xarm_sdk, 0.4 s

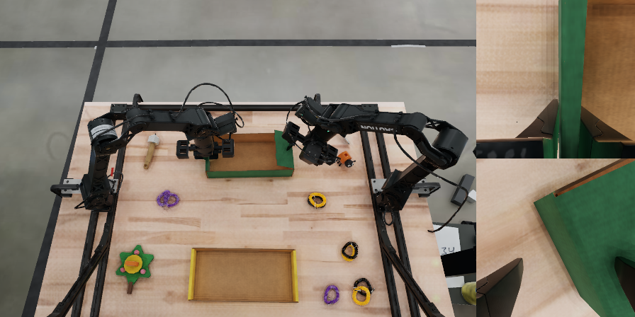R 154 -179 75, -5 38 -92, 39 86 34, 70. L 155 125 30, -1 -1 -100, 2 -100 1, 8. Camera -301 6 1047, 41 1 -91, 0 -100 -1
right.set_servo_cartesian([153.6, -179.4, 75.0, 160.0, -11.1, 159.8])
right.set_gripper_position(742)
left.set_servo_cartesian([154.7, 125.4, 30.4, 179.4, 0.5, 1.4])
left.set_gripper_position(88)

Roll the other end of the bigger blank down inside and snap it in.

right.set_servo_cartesian([161.0, -161.9, 69.5, 163.6, -5.1, 170.7])
right.set_gripper_position(618)
left.set_servo_cartesian([154.7, 125.1, 30.5, 179.3, 0.5, 1.4])
left.set_gripper_position(0)
